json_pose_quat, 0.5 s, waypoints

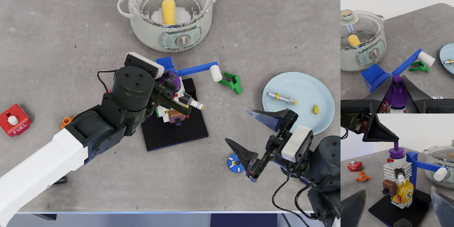R 262 -144 223, 61 78 -14, 78 -62 -6, 79. L 367 0 254, 74 -47 -47, -53 -85 1, 10. Camera 2 6 878, 41 -1 -91, -2 -100 0
{"right": {"position": [0.262, -0.144, 0.223], "rotation": [0.304, -0.689, -0.309, -0.582], "gripper": 0.079}, "left": {"position": [0.367, 0.000, 0.254], "rotation": [0.147, 0.826, -0.234, 0.492], "gripper": 0.010}}

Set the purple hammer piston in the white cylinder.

{"right": {"gripper": 0.080}, "left": {"position": [0.367, 0.000, 0.244], "rotation": [0.150, 0.824, -0.234, 0.493], "gripper": 0.000}}
